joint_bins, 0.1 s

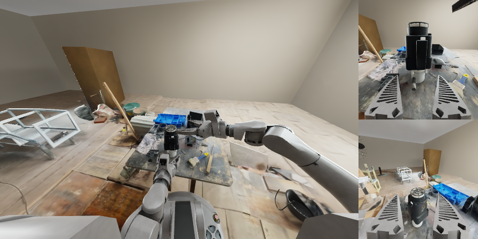R joints -69 -54 -5 -135 55 -38 17, 375 -7 298, 55 78 -29, 82 -57 1, 119. L joints 109 1 22 -134 8 27 14, 329 83 97, 93 -7 -36, -7 -100 0, 118. Base. Camera -119 25 632, 87 -1 -50, -1 -100 0

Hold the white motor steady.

128 128 128 128 128 128 128 255 128 128 128 128 128 128 128 254 128 128 128
